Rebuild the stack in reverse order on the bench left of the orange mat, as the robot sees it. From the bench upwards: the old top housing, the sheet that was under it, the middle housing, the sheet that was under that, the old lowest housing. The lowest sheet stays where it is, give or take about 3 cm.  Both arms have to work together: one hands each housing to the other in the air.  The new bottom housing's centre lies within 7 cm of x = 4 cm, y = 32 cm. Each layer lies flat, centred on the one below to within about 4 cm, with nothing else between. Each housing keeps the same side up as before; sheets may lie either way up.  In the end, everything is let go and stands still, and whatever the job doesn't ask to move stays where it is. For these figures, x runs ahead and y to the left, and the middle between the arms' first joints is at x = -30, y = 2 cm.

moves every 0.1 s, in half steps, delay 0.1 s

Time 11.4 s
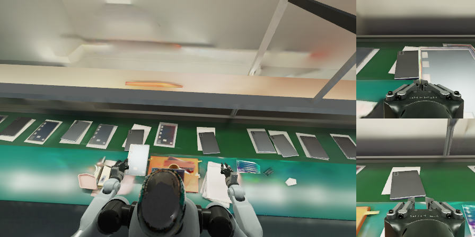C548 R604786384505548588600499495024e605730229 L404790394503550587600501496003e379735242

R545556396482512502500 L473578394478498500498e517458436
R545556396482512502500 L474576408480498502498
R547556398482514502500 L477572424482500502498
R537560417486510501500 L484570455490500501498
R529566435490508501500 L488566481
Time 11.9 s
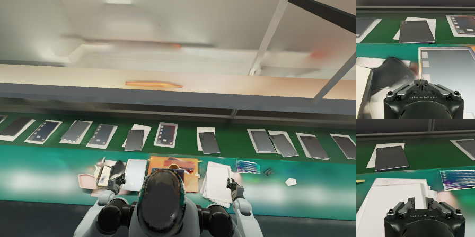C548 R614800360512560579599499485024e597723216 L399808373502562579600501496003e382727231

R517552464494506501500e481508490 L495550492
R505538484e488514499 L496534494e512516501
R502516500 L498516498498500500514e510512499
R502506500 L498508498498498500509
L498504498500498500506
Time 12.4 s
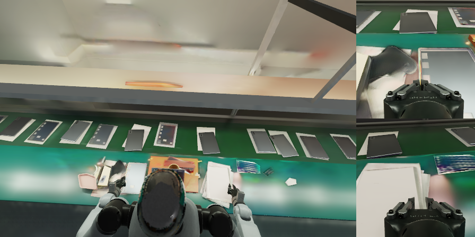C548 R616809355514562577599499483024e595723214 L399815373502562578600501496008e383729231

L498504498
L498504498
L498504498
L498484498
L498464498
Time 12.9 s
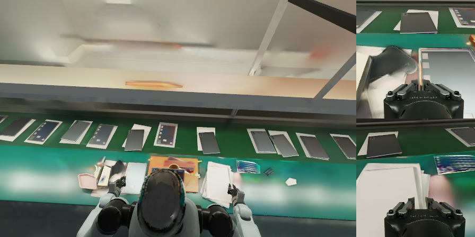C548 R616809355514562577599499483024e595723214 L399815372502563578600501497011e384730231

L500466502
L502486504
hold
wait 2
R500514500
R500528500
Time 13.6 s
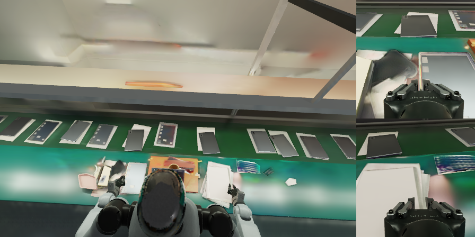C548 R616809355514561578599499483024e595723215 L398810372502562578600501497011e383728230

R498532496
R500526496
R500514498500500500475
R500506498500500500475
R500506496498500500485
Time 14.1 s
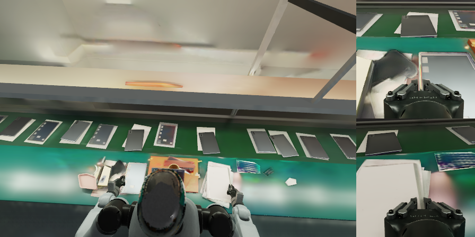C548 R616813355514561578599499483011e595725216 L398810372502562578600501497011e383728230

R498506496498500500492
R498504496498500500492
R500504498498500500492
R500504498
hold
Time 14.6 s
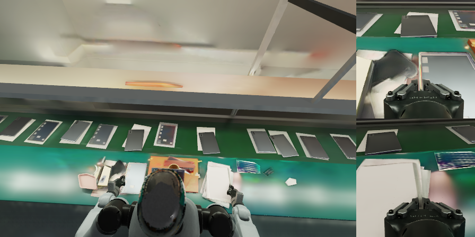C548 R616813355514561578599499483009e595725216 L398810372502562578600501497011e383728230

hold
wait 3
R496490500504496498492 L506490505502502500529
R492478501506494496492 L513480513504502498529
R486446505513488489492 L531454529509504493520
R481414514521482482492 L542434543515506491506
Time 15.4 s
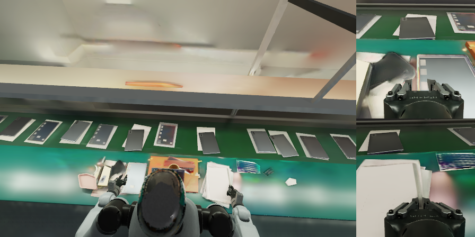C548 R615809355513558581599495488009e594722214 L402807375504560580600499496039e383729231

R473396512526478478492 L555416556519508488500
R469384511530476475492 L561408561521508486500
R469384511530474475492 L566400565523510486500
R469384513528474476492 L566402563521510486500
R458400530526474472492e489496491 L568402562521508486500e515548533
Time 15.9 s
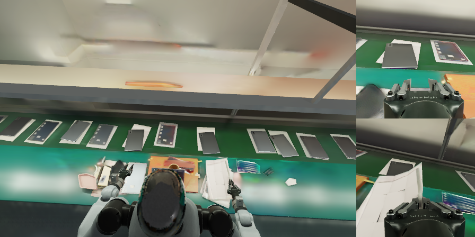C548 R608782359503535594597475506009e594715210 L417784390517544588599489487040e383735236

R446416549527474468492e499520508 L568402562523508486500e519552536
R432436578527474464492 L567404560523510486500
R420454595524474458492 L565406561521510486500
R411460604524474458492 L565404561521508486500
R413462604525474460492 L565406561521508486500e522554566
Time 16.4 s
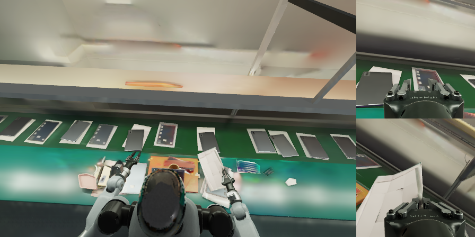C548 R593769376491518598580443518009e598721216 L432762405527526593596481478040e386745247

R413462606522472458492 L565414557521508486500e528552566
R415464604522472458492 L563424553521508486500
R415462604524474458492e531560608 L562442545517514490500
R415464604524474458492e522560613 L564454539514518495500
R410464598524474458492 L561472531507530511500
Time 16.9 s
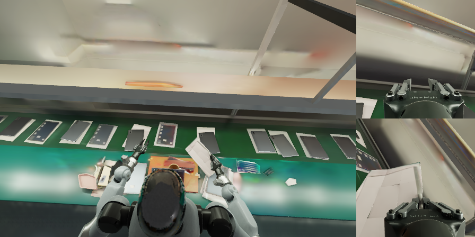C548 R570761402472506596547414519009e609736241 L449741418538506592590476464040e388755265

R410466594522474456492 L562482525502542524500
R403470581521472460492 L554496519499544530500
R398470571519470464492 L555508513499544530500
R389478558508462479492 L557516511499544530500
R384478546499454492492 L555520511499544530500
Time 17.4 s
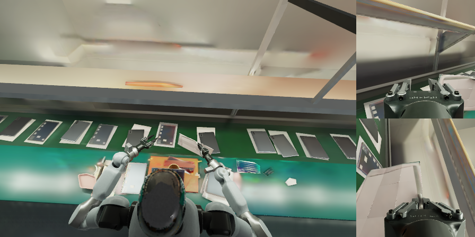C548 R541754424446505584508401511009e610746272 L468739421571519568570496428040e375745292

R381482536496452494492 L555520509499544530500
R376484529494452495492 L553520512499544530500e492444617
R379486520496456496492 L549518512498540526500e506448612
R387486516498460496492 L543518512498536524500
R407492512496466496492 L537516509498530520500
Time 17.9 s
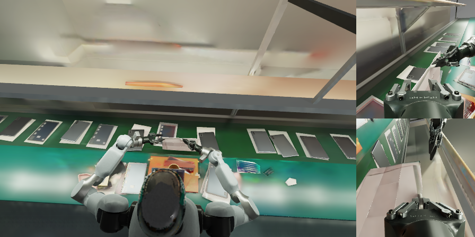C548 R509753429417513555497402519009e604748298 L483743421584539536535510407040e373733318

R425488512498474498492 L531510509497524516500
R453492510500484498492 L517508509499516510500
R468494505500488500492e501480538 L511504507499508506500
R486494501500494500492e510480521 L502506504
R498496500 Le497490506
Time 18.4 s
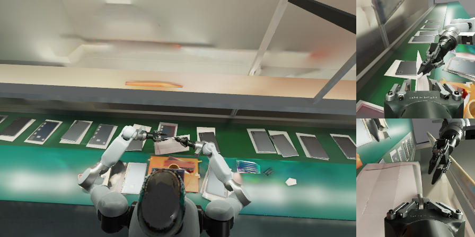C548 R497752430411515542494402520009e600747312 L488744423585547525522512403040e378729330

R500496498 Le494490503
R498494498
R498494498
R498496498
R500496498
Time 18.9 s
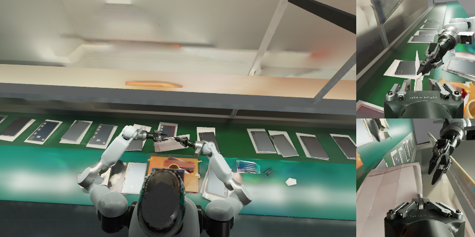C548 R497752430410515542493402520009e600746313 L488745423585547524522511403040e377727331

hold
hold
hold
hold
hold
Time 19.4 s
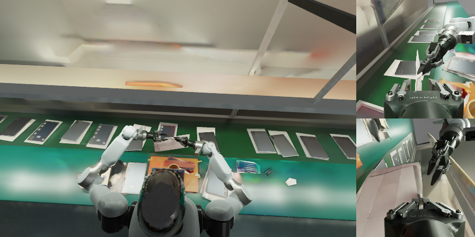C548 R497752430410515542493402519009e600746313 L488745423585547525522511403040e377727331

hold
hold
hold
hold
hold
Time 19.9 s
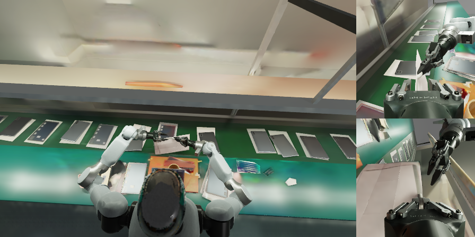C548 R497752430410515542493402519009e600746313 L488745423585547525522511403040e377727331

hold
hold
L508518505
L517536509
L521550508
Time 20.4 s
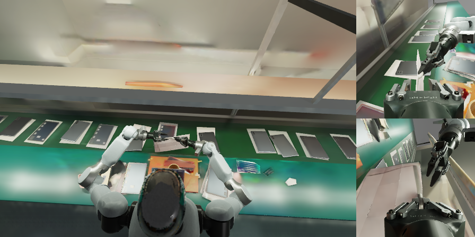C548 R497752430410515542493402519009e600746313 L489748424585547525522512403040e378728331

L519550510
L511530507500500500460
L504510502500500500460
L500500502500500500472
L500498500500500500487
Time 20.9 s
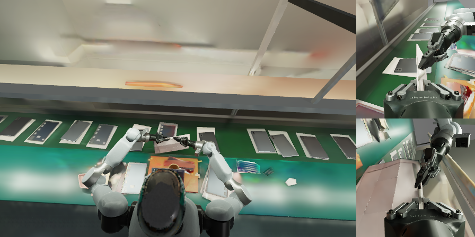C548 R497751430410515542493402519009e600746313 L492754425585547525522512403014e381731332

L500498500500500500487
L500498500500500500487
hold
hold
hold
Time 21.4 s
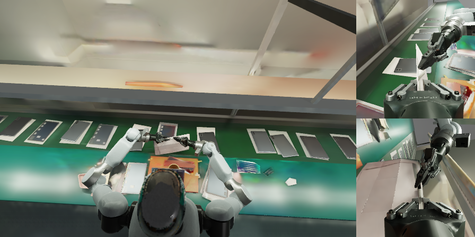C548 R497751430410515542493402519009e600746313 L492754425585547525522511403014e381731332

hold
hold
hold
R500500502500500500517
R500500502500500500517
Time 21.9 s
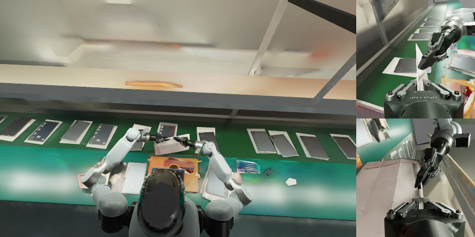C548 R497751430410515542493402519011e600746313 L492754425585547525522511403011e381731332

R500502500500500500513 L500500500500500500490
R500502500500500500505 L504498496500502500492
L504498496500502500492
L504500498500502500492
L504500498
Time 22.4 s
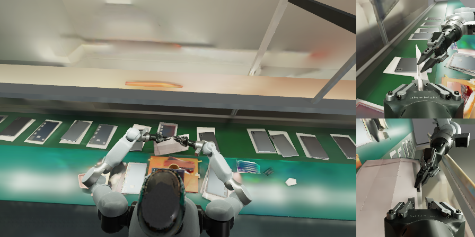C548 R497751430410514542493402519024e601746312 L492754425584548525522512403009e381731332

R510502495 L502500498
R521498488 L502500496
R555500483492506505485 L494500499498496498492
R579498483485512511484e554470453 L484502501496492496492
R590510492476520520489e552474445 L460506505492484495492
